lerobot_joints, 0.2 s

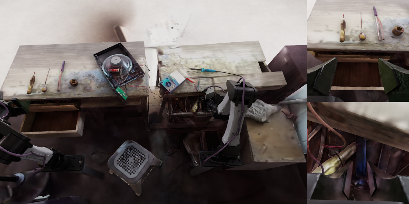R joints -9 135 36 58 -25 -19, 386 -399 -115, 74 31 -60, 37 -93 -1, 32. L joints 60 84 37 20 56 22, 290 634 143, 97 2 -25, 2 -100 2, 87. Camera -152 -49 933, 47 -2 -88, -3 -100 0
{"right_j1.pos": -9.0, "right_j2.pos": 134.9, "right_j3.pos": 35.7, "right_j4.pos": 58.1, "right_j5.pos": -24.6, "right_j6.pos": -18.8, "right_grip.pos": 37, "left_j1.pos": 59.5, "left_j2.pos": 83.6, "left_j3.pos": 36.9, "left_j4.pos": 19.8, "left_j5.pos": 55.8, "left_j6.pos": 21.7, "left_grip.pos": 99}

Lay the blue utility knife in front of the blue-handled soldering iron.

{"right_j1.pos": -9.2, "right_j2.pos": 135.8, "right_j3.pos": 35.7, "right_j4.pos": 60.1, "right_j5.pos": -24.7, "right_j6.pos": -19.0, "right_grip.pos": 0, "left_j1.pos": 59.5, "left_j2.pos": 83.6, "left_j3.pos": 36.9, "left_j4.pos": 19.8, "left_j5.pos": 55.8, "left_j6.pos": 21.7, "left_grip.pos": 99}
